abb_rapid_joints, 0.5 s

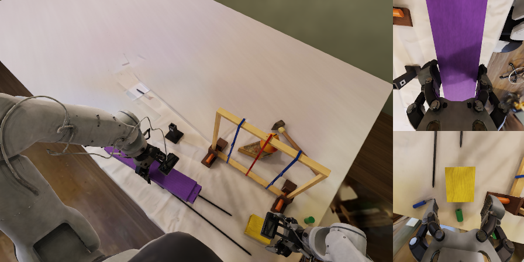R joints 42 -55 -57 -95 -22 -49 4, 398 -130 64, -13 49 -86, 97 26 0, 105. L joints -84 -62 111 -126 23 -33 14, 282 308 110, 6 -34 -94, -98 -18 0, 82. Camera 177 17 868, 38 33 -86, 66 -75 0
T_ROB_R: MoveAbsJ [41.5,-55.5,-56.9,-95.2,-22.3,-49.4,3.8], vmax, fine, tool0;
T_ROB_R: g_MoveTo 104.8;
T_ROB_L: MoveAbsJ [-83.6,-61.6,111.1,-126.0,23.0,-33.0,14.0], vmax, fine, tool0;
T_ROB_L: g_MoveTo 82.1;

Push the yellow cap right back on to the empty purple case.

T_ROB_R: MoveAbsJ [38.9,-56.5,-56.9,-95.0,-23.4,-46.8,3.1], vmax, fine, tool0;
T_ROB_R: g_MoveTo 105.5;
T_ROB_L: g_MoveTo 42.2;
